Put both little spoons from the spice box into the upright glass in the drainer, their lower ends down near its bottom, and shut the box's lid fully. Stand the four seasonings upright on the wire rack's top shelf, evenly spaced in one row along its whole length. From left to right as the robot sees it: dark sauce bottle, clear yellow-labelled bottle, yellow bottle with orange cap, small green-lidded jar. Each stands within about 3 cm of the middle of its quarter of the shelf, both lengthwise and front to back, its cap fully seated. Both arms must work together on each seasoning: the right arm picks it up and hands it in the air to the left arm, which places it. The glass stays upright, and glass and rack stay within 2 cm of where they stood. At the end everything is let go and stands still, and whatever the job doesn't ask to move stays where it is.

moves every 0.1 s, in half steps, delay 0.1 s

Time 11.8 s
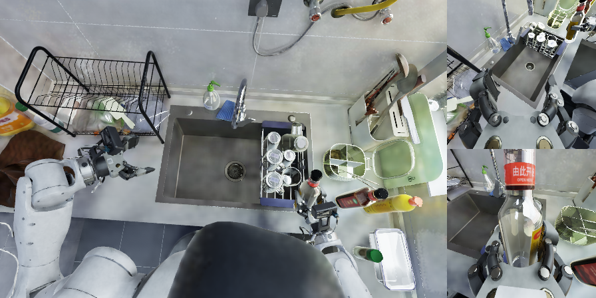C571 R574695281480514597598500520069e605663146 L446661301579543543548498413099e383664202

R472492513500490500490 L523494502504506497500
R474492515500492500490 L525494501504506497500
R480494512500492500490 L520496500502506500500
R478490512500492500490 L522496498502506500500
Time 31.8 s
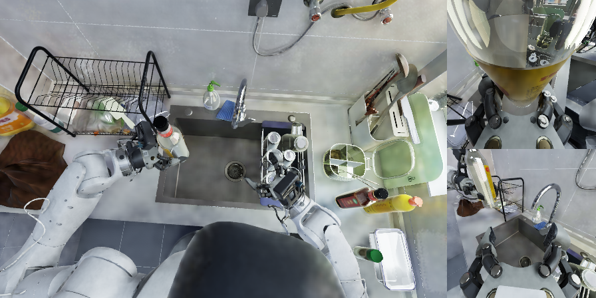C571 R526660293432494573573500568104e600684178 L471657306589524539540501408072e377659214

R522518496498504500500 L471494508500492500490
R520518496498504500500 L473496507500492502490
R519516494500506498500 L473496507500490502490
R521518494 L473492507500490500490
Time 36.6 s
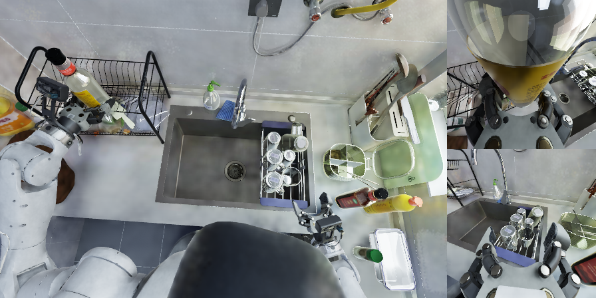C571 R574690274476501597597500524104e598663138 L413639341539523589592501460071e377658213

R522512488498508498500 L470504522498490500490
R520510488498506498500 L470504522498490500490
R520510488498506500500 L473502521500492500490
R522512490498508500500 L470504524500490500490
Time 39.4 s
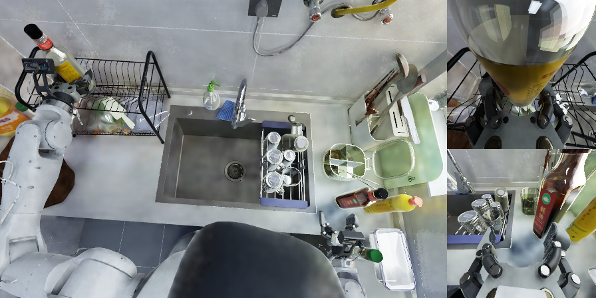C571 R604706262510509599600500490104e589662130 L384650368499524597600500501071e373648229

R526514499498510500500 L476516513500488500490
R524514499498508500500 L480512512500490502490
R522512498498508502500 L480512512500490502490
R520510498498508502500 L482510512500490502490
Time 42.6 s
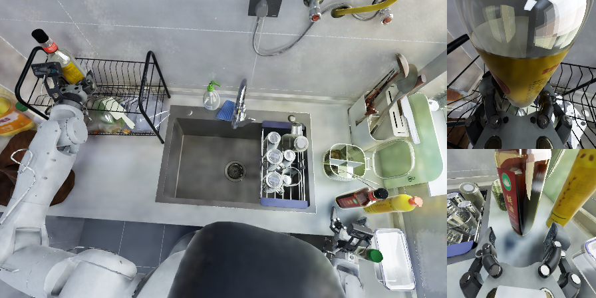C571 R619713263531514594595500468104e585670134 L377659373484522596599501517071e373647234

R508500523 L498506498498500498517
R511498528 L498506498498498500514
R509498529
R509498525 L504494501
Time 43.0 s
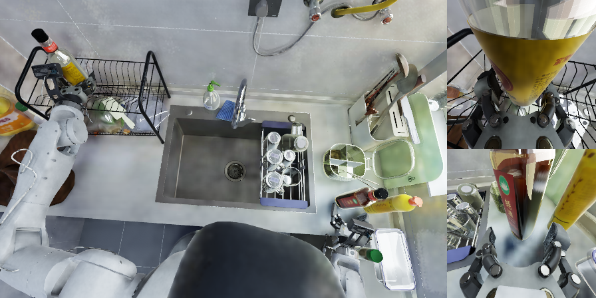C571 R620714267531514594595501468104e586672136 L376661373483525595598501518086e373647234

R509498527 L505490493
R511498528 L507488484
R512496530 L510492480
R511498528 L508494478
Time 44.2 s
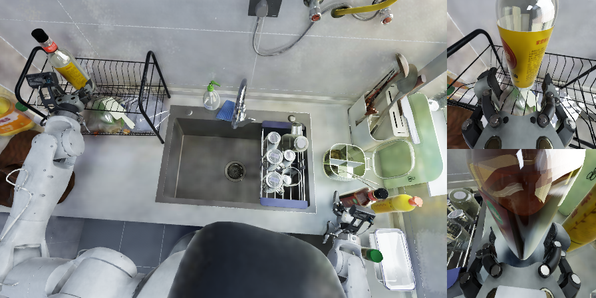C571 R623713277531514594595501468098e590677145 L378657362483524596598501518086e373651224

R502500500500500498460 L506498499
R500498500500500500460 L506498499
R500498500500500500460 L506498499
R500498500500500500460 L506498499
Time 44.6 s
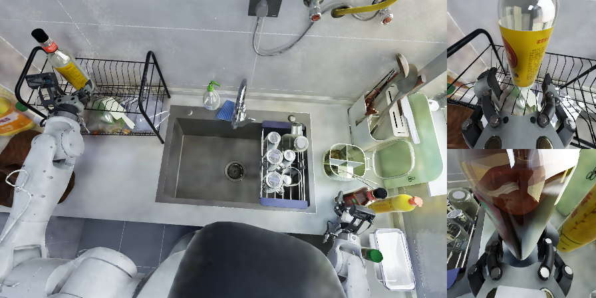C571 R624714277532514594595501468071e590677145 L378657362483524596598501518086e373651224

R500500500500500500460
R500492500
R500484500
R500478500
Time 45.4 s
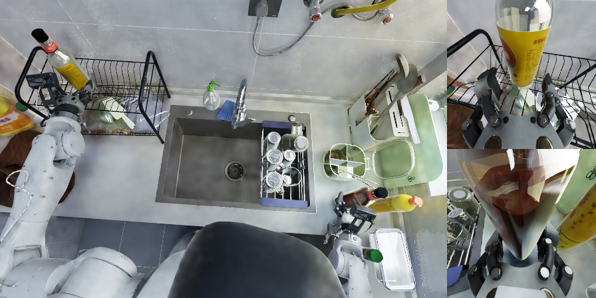C571 R623713276531517593595501468070e590676144 L379657362483524596598501518086e373651224

R503470506
R503472504
R503472504
R503474504
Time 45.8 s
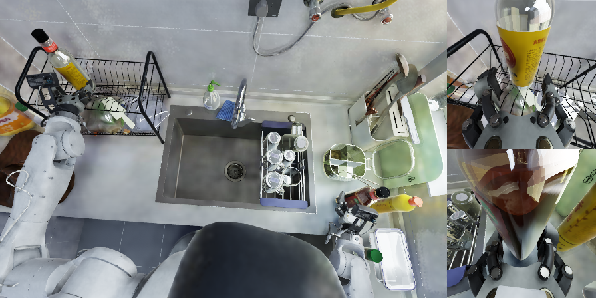C571 R623710276531516594595501468070e590675143 L379657362483524596598501518086e373651224

R503474506
R503474506
R503472504
R503472504
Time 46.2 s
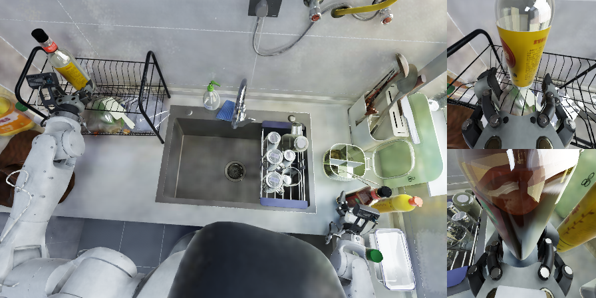C571 R623709276531517594595501468070e591675143 L379657362483524596598501518086e373651224

R501474506
R503474506
R503472504
R503476504
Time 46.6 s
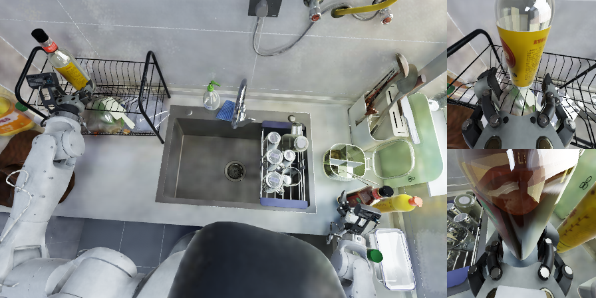C571 R623707276531517593595501468070e591674142 L379657362483524596598501518086e373651224

R501480504
R501484504
R501484506
R503484506
R503482506
R501486504
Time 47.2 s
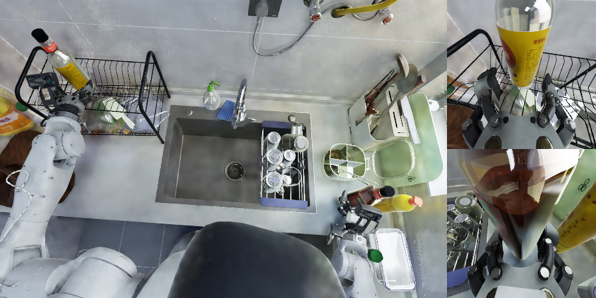C571 R623706277531516594595501468070e591674142 L379657362483524596598501518086e373651224

R500490502
R502496502
R502496500
R500498500
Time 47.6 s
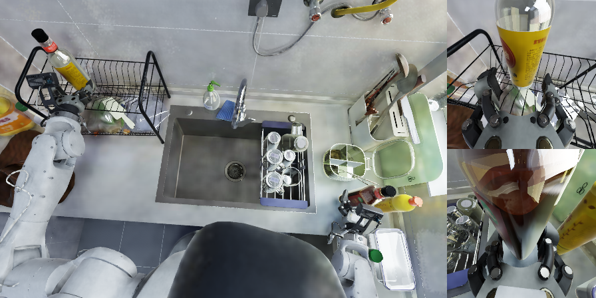C571 R624704277532515594595501468070e591674142 L379657362483524596598501518086e373651224

hold
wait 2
R488498502500496500490 L505498495500504500500
R477494506500492500490 L510496488500508500500
R469492510500490500490 L512496486500510500500
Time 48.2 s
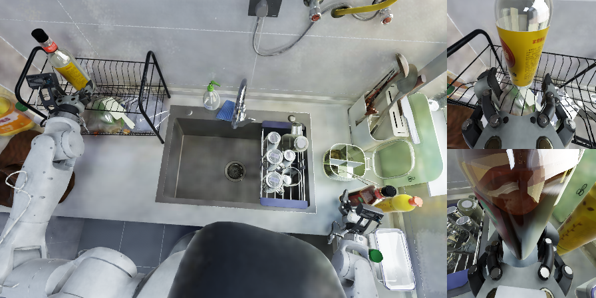C571 R623704277530514594595501469070e591674142 L379657361484524596599501516086e374651223

R469492510500492500490 L512496486500510500500
R469494508500492500490 L512496486500510500500
R469494508500490500490 L512496486500510500500
R469494508498490500490 L510496486500508500500
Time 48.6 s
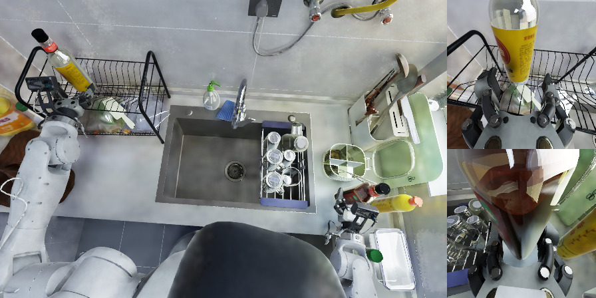C571 R617702279525514596597501475070e592673142 L382656358492524597600501508086e374653219

R475496507498492500490 L508496488500508498500
R473494507500492500490 L514496487500508500518
R471494508500492500490 L518494486500508500518
R467492510500492500490 L524494485500510500512
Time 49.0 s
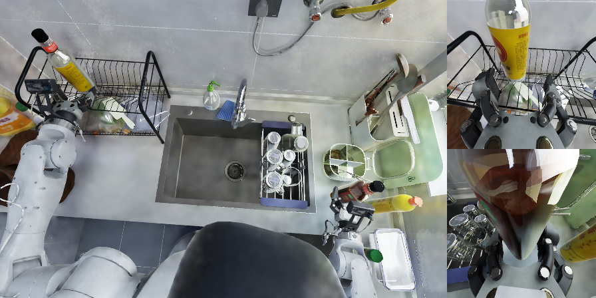C571 R612700280520514597598500480070e593673142 L384655356497524597600501503097e374654217

R469492510500490500490 L522494486502510500500
R469492510500490500490 L522496486500510500500
R471492509498492500490 L522496486500510500500
R469492510498492500490 L522494486500510500500
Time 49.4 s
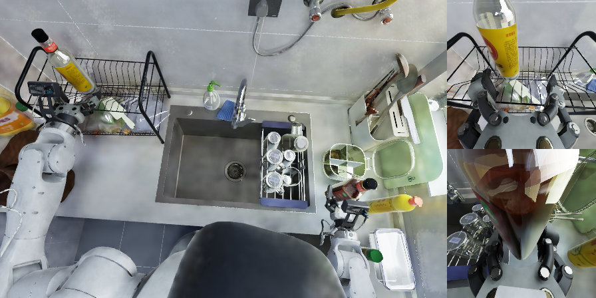C571 R606699282514514598599500486070e595672143 L388654353504524597600501496103e375654214

R475490509500492500490 L518496486500508498500
R475492509500492500490 L520494488500510498500
R471492509500492500490 L524496487500510500500
R469492510500490500490 L526496485500510500500
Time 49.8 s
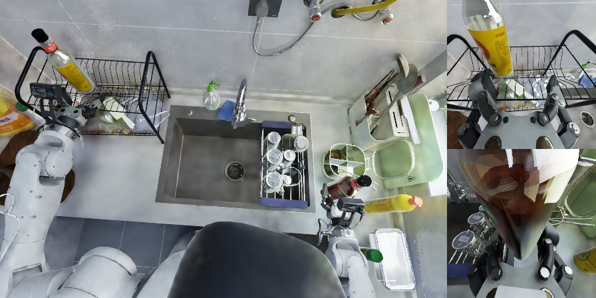C571 R601697284509515599600500491070e596672144 L392653350510524597599501489103e375655212

R469490510500490500490 L528496485500510500500
R471492509500492500490 L526494485502510500500
R469490508500492502490 L526494485502510500500
R469490508500490502490 L526496485500510500500
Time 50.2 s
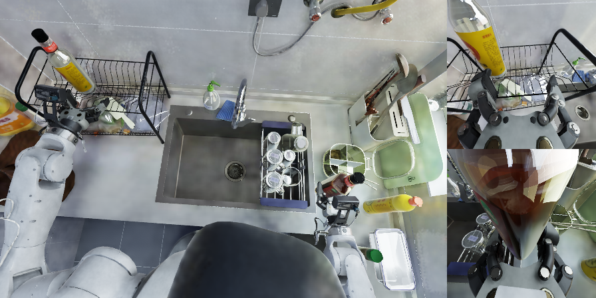C571 R596696285503514599600500497070e597672145 L398652347517523596598501482103e376655210

R473492509500492500490 L522496488500508500500
R473494509500492500490 L522496488500508500500
R471492508500492500490 L526496485500510498500
R469490508500492500490 L528496485500510498500
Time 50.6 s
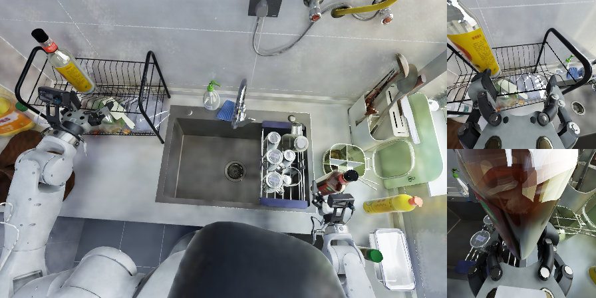C571 R590694287498514599600500502070e598672147 L402651344523523595597501477103e376656208

R469490508500492500490 L526496485500510500500
R469490510500490500490 L528496485500510500500
R469492510500490500490 L526496485500510500500
R469490510500492500490 L528496485500510500500
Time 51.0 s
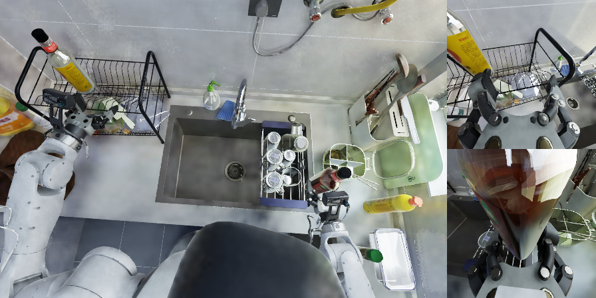C571 R585692289492514599600500508070e599672148 L407651341529523593595501470103e377656207

R475492507500492502490 L522498488500508500500
R473492507500492502490 L524498485500510500500
R473492507500492500490 L526498485500510500500
R469492508500492500490 L528496485502510500500
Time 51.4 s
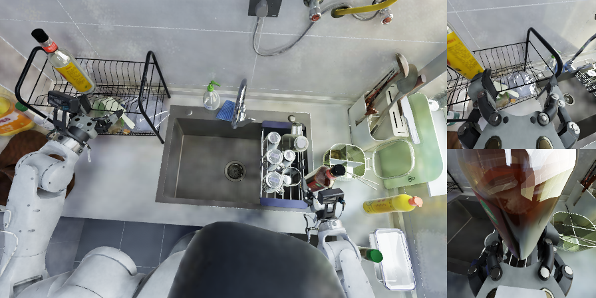C571 R580691290487514598599500513070e600673150 L412650339535524591593501464103e377656206

R469490508500490500490 L528498485500510498500
R469490508500490500490 L526498485500510498500
R471490508500492500490 L528496485500510500500
R469490508500492500490 L528496485500510500500
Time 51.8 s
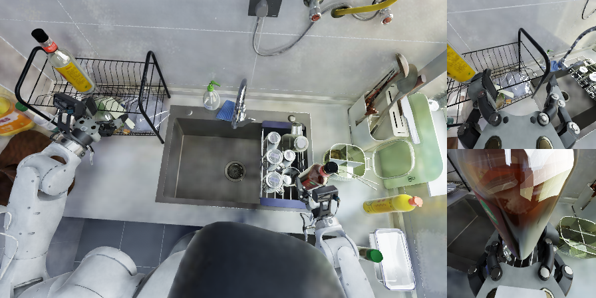C571 R574689291481514597598500519070e601674153 L418650336541523588591501458103e377656205

R473492507500492500490 L524498487500508500500
R473490507500492502490 L522500488500508500500
R471492508500492502490 L526500485500510500500
R469490508500490500490 L528498485500512500500
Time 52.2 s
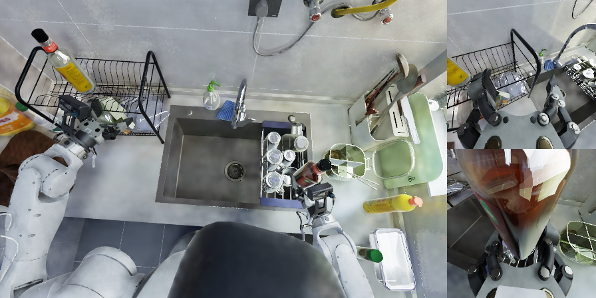C571 R569688293476514596597500524070e602675155 L422649333546523586588501452103e377656204

R469490508500490500490 L528498485500512500500
R469488508500492502490 L526498485500510500500
R469490508500492502490 L528498485500510500500
R469490508500492502490 L528498485502510498500
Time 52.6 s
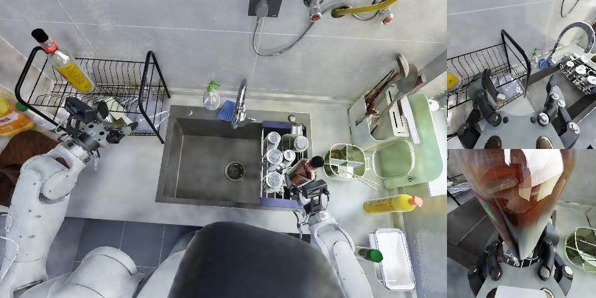C571 R563686294471515594595500530070e603676158 L427649330552523582584501446103e377656204

R473490507500492502490 L522500486500508498500
R473490507500492500490 L524500487500510500500
R471490508500492500490 L526500487500512500500
R469490508500492502490 L528500487500510500500
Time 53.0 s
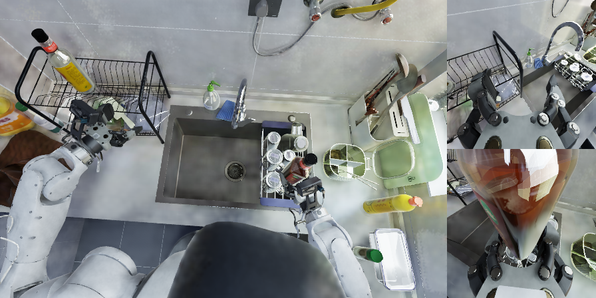C571 R558685296466515593594500535070e603677161 L432649327558523579581501441103e377656203

R467488508500492502490 L528500485500510500500
R469488508500490502490 L530500484500512500500
R469488508500490502490 L528500487500512498500
R471492509500492502490 L528500487500510498500
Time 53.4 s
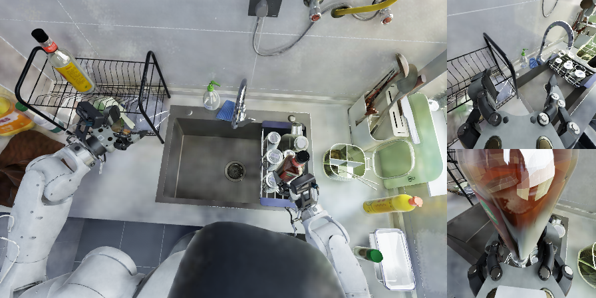C571 R552683297460515590591500541070e602679165 L437649325563523574576501435103e377655204

R475494509500494502490 L524500487500508500500
R475492509500494500490 L526500487500510500500
R471492509500492500490 L526500487500512500500
R469490508500490502490 L526500487500512498500
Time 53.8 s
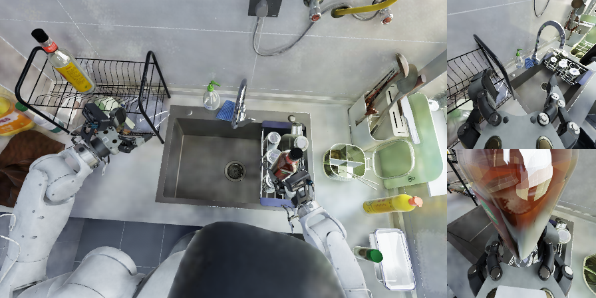C571 R547681298456515588589500545070e602681169 L441649322567523570572501431103e377655204

R469492510500492502490 L526500487500510498500e501506508
R471492509500492502490 L526500489500510500500
R469490508498492502490 L528496487502512500500
R469490510498492502490 L528498487502512500500
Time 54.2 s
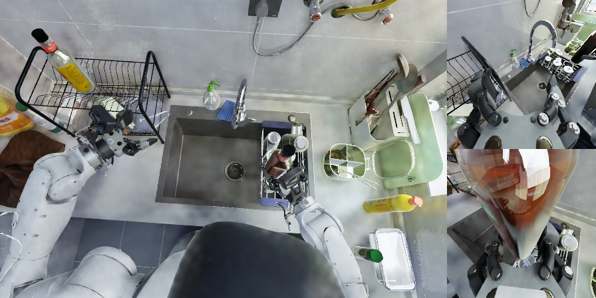C571 R541680300451514586587500550070e601683173 L446649320572523565567501426103e377655206

R473490509500492502490 L524498489500510498500
R473492507500492500490 L524498489500510498500
R471492508500492500490 L524498489502510500500
R469490508500492502490 L526498489502510500500
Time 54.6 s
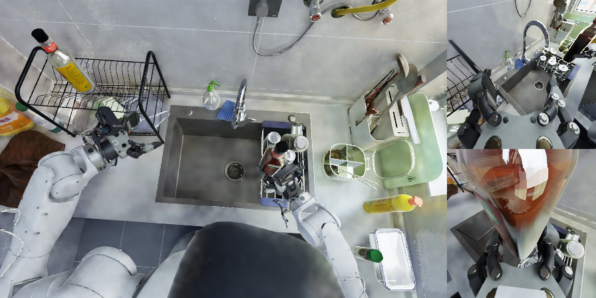C571 R536678301446515583584499554070e600684177 L450649318576523561562501422103e376654207

R469490510500492502490 L526498489500512498500
R469490510498490502490 L526498489500512498500
R469490508498490502490 L525498491502510500500
R469488510500492502490 L523498492500510500500
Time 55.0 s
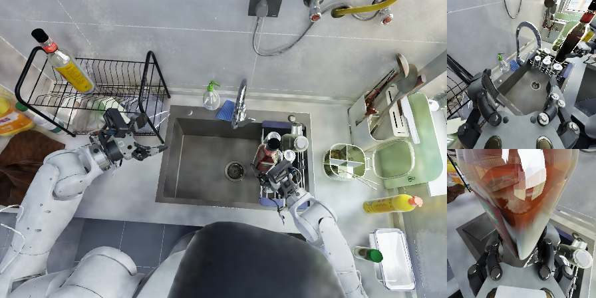C571 R531677303441515580581500559070e599686182 L456649315581523555556501417103e375653209

R471492508500494502490 L519498492500508500500
R471492508500492502490 L519500492500508498500
R469492506500490500490 L523500492500510498500
R469490508498492502490 L523500494500512500500
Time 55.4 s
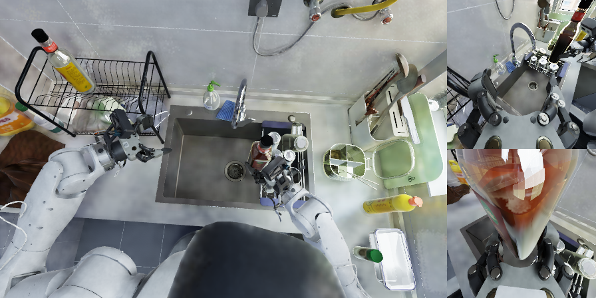C571 R526675304438515577578499563070e597687187 L460649313584523550551501414103e374652212

R467488508498492502490 L521500494502510500500
R467490508500490502490 L518500497500508498500
R467488506500490502490 L520502496500510498500
R467490508500492502490 L520500496500510498500
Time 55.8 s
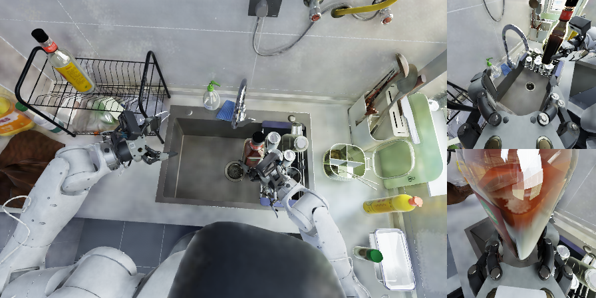C571 R520673306433515573574500567070e595688192 L465649311588522543544501410103e373651215

R471490506500492502490 L516502497500508500500
R471492506498492502490 L516500497500508500500
R469490506498490500490 L516500499500508500500
R466490504500490500490 L518500499500508498500
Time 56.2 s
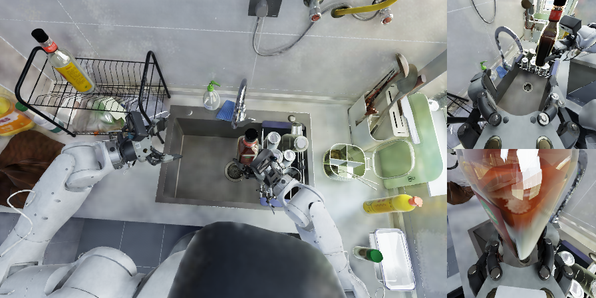C571 R515672307430515570570500571070e593688196 L470649309590522537538501407103e372649219

R467488506500490502490 L520502496500508498500
R464492505498490502490 L518502497500510500500
R464490505500490502490 L518502499500510500500
R464490505500490502490 L518502501500508500500
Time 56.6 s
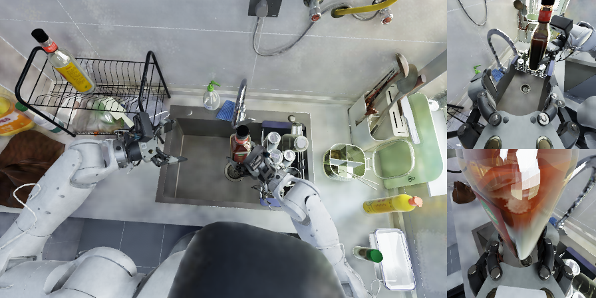C571 R509671308426515565566500575070e591689201 L474649307593522531531501405103e372646223

R471490506498492502490 L516502499498506500500
R470492502498492502490 L514502499498508500500
R465492500500490502490 L516500499500508498500
R463494499500488500490 L518502499500508498500
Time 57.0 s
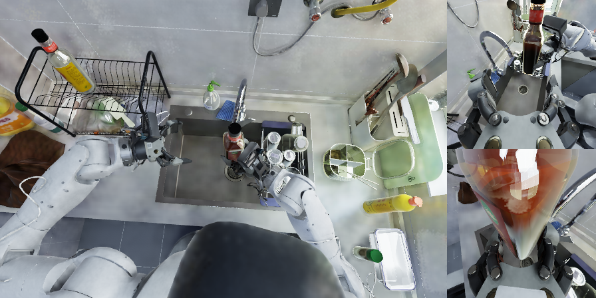C571 R504669309422514561562500579070e589688206 L478649306594522525525501403103e371643228

R464494501498490500490 L518502497500510500500
R465492500498490502490 L516502499500510500500
R463492499500488502490 L516502499500508500500
R463492499500490502490 L518504499500508500500
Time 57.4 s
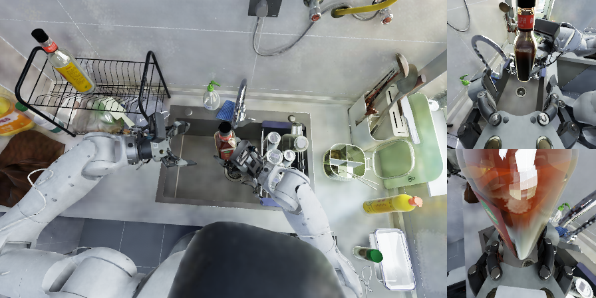C571 R498669309418515556556500583070e587688210 L483649304596521518518501402103e371638233

R467492500498492502490 L514502499500508500500
R471494497498494502490 L509502504
R471496495 L508502509
R471498495 L506502509
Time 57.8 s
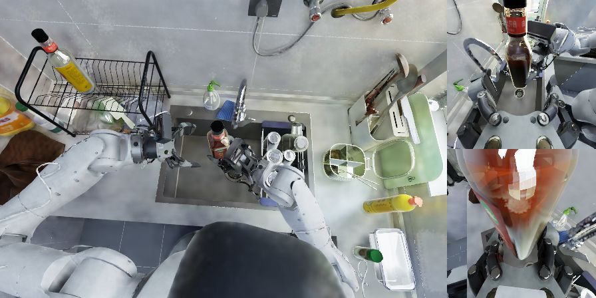C571 R493668309416515553553500585070e584688213 L486650303597521513513501401103e371633237

R473498495 L506502509
R477498494 L504500509
R479498496 L503500507
R483498495 L501500508
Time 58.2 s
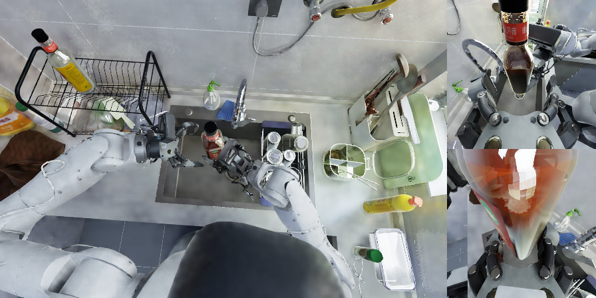C571 R489668309416514553553500585070e582688214 L488650303597521513513501401103e371630239

R483498495 L501500508
R483500497 L501500508
R481500495 L501500508
R483500495 L501500508
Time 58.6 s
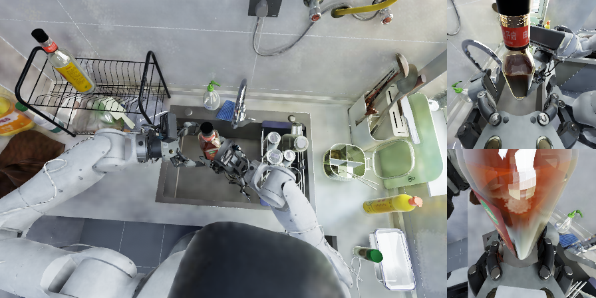C571 R487668308416514552553500585070e581689214 L489650303597521513513501401103e371628241

R483498495 L501500508
R483498497 L501500508
R483498495 L501500508
R485500497 L501500508
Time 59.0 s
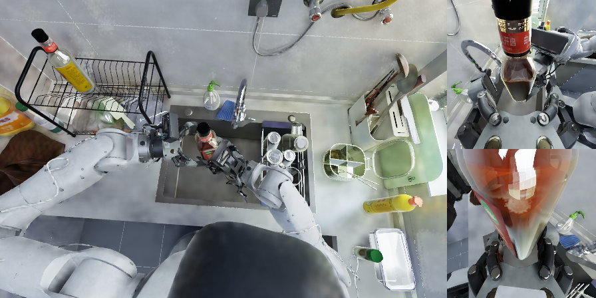C571 R485668308416514552553500585070e580689215 L490650304597521513513501401103e372626242

R485500497 L501500508
R485500497 L501500508
R485498495 L501500508
R483498495 L500500508
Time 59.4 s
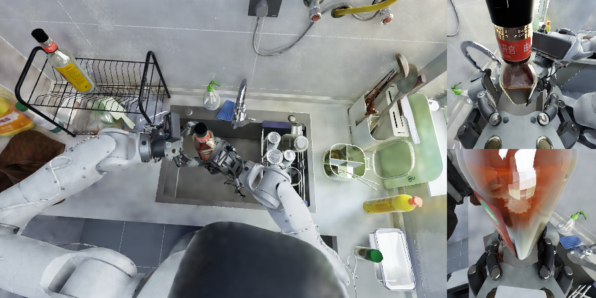C571 R484668308416514552553500585070e579689215 L491650304597521513513501401103e372624243

R485498495 L500500508
R487498496 L500500508
R489500498 L497502507
R491500498 L497502507498498500460
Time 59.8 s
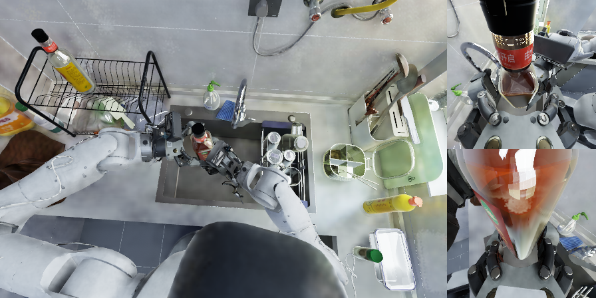C571 R482668307416514552553500585070e578689215 L492649304597521513513501401103e372622244

R493498497 L497502507500498500460
R493498497 L497502507500498500460
R493498497 L498502500498500500460
R495498497 L500502498498500500460
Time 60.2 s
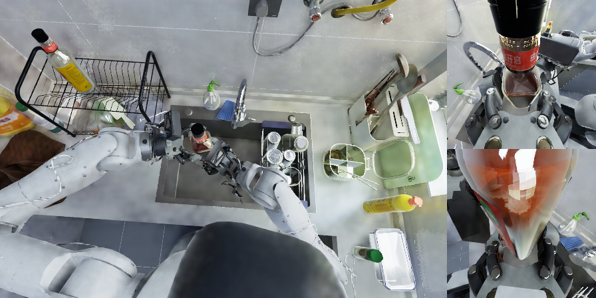C571 R482668307416515552553500585070e578689216 L491649305597521514515501401069e372622244

R496498499 L500502498500500500460
R496498499 L500500498500500500460
R498498498
hold
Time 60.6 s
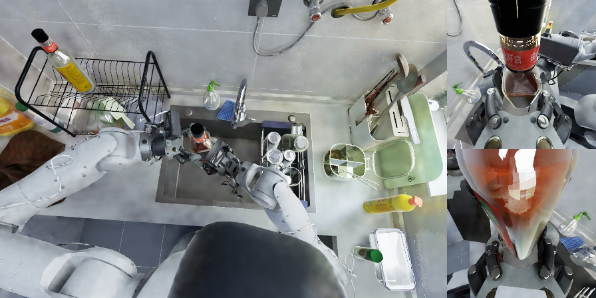C571 R481668307416515552553500585070e577689216 L491650305597521515515501401068e372623244

hold
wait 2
R500498498500500500522
R500498498500500500522
R500498500502500500518
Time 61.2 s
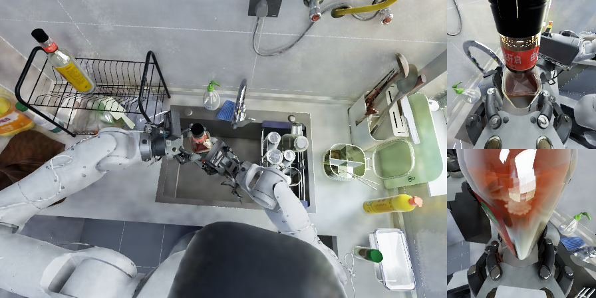C571 R481667307415513552552501585080e577689216 L491651305596522514515500401068e372623244

R505518505 L503488504
R505518503 L503488504
R504514501 L501492504502500498460
R502510502 L500496502502500500460
